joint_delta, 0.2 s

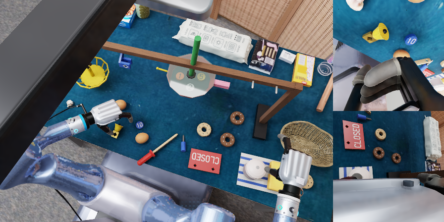R joints 0 -56 2 -106 -93 90 3, 305 -392 225, 40 50 -77, 88 2 47, 99, tips -22 47 137, -29 165 135, -29 83 76, -47 87 73, -63 88 64. L joints -27 -76 15 -114 89 70 31, 237 147 93, -23 -51 -83, 81 -58 13, 74, tips 33 64 138, 38 155 134, 36 85 76, 53 87 71, 70 91 66. Camera 21 -129 1083, 32 13 -94, 36 -93 0

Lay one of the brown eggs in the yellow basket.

L426487475504445437514508t500500500i500500500
